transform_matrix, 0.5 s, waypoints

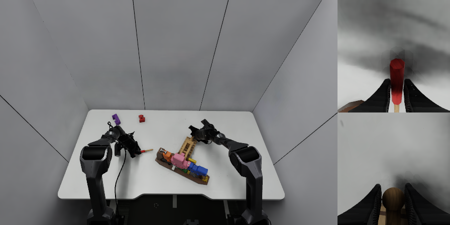R 490 -124 32, 49 23 -84, -48 -73 -48, 23. L 375 217 21, -2 -44 -90, 96 23 -13, 13. Camera -101 59 970, 63 -2 -77, 0 -100 2
right matrix: 0.726 -0.478 0.494 0.490 -0.639 -0.734 0.230 -0.124 0.253 -0.482 -0.839 0.032; gripper: 0.023
left matrix: -0.262 0.965 -0.020 0.375 0.869 0.227 -0.440 0.217 -0.420 -0.133 -0.898 0.021; gripper: 0.013

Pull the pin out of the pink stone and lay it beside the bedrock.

right matrix: 0.728 -0.484 0.486 0.490 -0.643 -0.728 0.238 -0.123 0.239 -0.485 -0.841 0.030; gripper: 0.039
left matrix: -0.262 0.965 -0.019 0.375 0.869 0.227 -0.440 0.216 -0.421 -0.132 -0.898 0.021; gripper: 0.027
